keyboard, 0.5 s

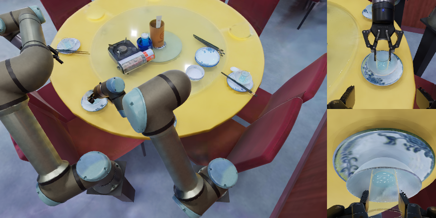R -399 905 634, -64 70 30, -43 0 -90, 45. L -561 771 709, 64 70 -30, -42 0 -91, 87. Camera 979, 1 86 52, 100 -1 0

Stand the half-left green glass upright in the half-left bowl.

R> f1 z24
